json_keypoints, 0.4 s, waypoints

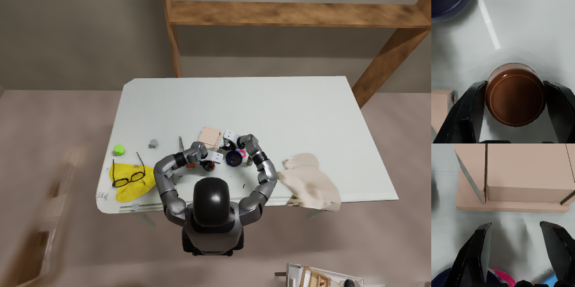R 387 -60 51, 31 66 -69, 94 -33 11, 44. L 277 6 21, -9 -33 -94, -95 30 -1, 49. Camera -199 9 1042, 51 -2 -86, -1 -100 2
{"right": {"points": [350.0, -139.2, 133.3, 357.4, -49.6, 47.6, 417.5, -71.0, 54.5]}, "left": {"points": [287.9, 45.8, 133.2, 244.1, 16.1, 20.2, 309.8, -4.6, 21.1]}}

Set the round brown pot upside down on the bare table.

{"right": {"points": [351.2, -139.6, 142.1, 362.3, -48.7, 58.2, 421.4, -70.8, 66.2]}, "left": {"points": [289.6, 47.4, 129.3, 250.4, 15.7, 16.9, 303.4, -0.1, 16.5]}}
